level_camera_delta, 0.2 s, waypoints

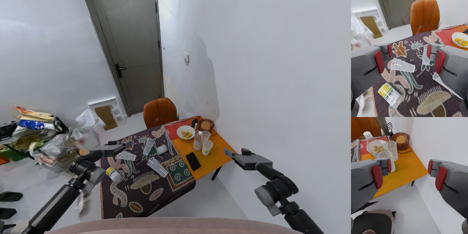R 420 756 460, 2 67 74, 100 -1 -2, 106. L -396 764 532, 2 68 74, 100 -2 -1, 105. Base. Camera 1001, 0 68 73, 100 0 0

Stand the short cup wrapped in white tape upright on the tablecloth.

L500500500500500500499 B510503493
